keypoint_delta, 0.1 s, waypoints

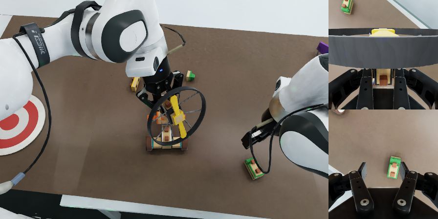R 255 701 292, -17 99 -1, 87 15 47, 60. L 4 634 365, 23 92 -30, -83 2 -56, 32. Camera 859, -1 87 49, 100 1 0

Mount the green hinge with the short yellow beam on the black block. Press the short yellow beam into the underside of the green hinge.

R511529483509507507522498503 L498508480515507535465507496
